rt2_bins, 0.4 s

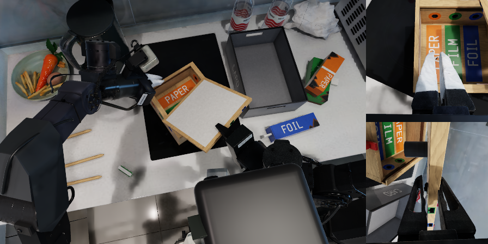R 278 -85 224, 83 35 -43, 36 25 90, 9. L 461 32 178, 26 -71 -65, -94 -35 1, 0. Camera 162 40 743, 29 -7 -96, -24 -97 0

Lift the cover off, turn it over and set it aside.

0 122 124 132 184 157 111 255 128 128 128 128 128 128 255
